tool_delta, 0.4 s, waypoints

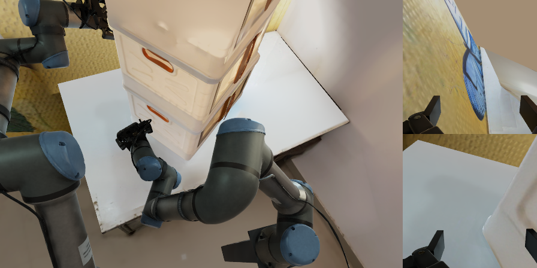R -173 924 500, -36 49 79, 81 -25 53, 87. L -202 632 793, 72 40 56, 39 43 -81, 88. Camera 1002, 12 88 46, 99 -14 0

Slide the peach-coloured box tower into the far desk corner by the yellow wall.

R507523516496500501501 L500500500500500500500
